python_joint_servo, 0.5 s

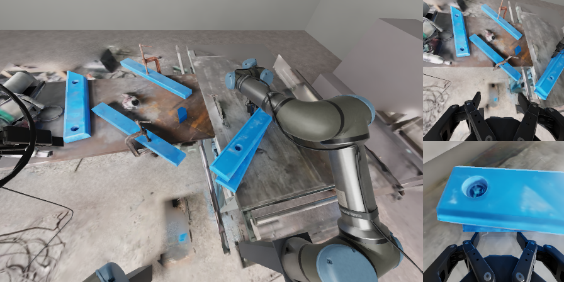R joints -81 -148 -49 -92 74 143, 766 -470 13, -30 -33 -90, -75 67 0, 88. L joints -62 -56 -116 -82 69 24, 390 323 377, 42 -21 -88, -3 -98 22, 88. Camera 151 8 705, 52 -18 -84, -19 -98 9
right.servo_j([-1.419, -2.587, -0.858, -1.608, 1.283, 2.494])
right.gripper.move(0.088)
left.servo_j([-1.079, -0.983, -2.019, -1.428, 1.203, 0.421])
left.gripper.move(0.088)

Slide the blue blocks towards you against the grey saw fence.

right.servo_j([-1.452, -2.551, -0.926, -1.588, 1.288, 2.525])
left.servo_j([-1.134, -1.000, -2.041, -1.402, 1.186, 0.365])
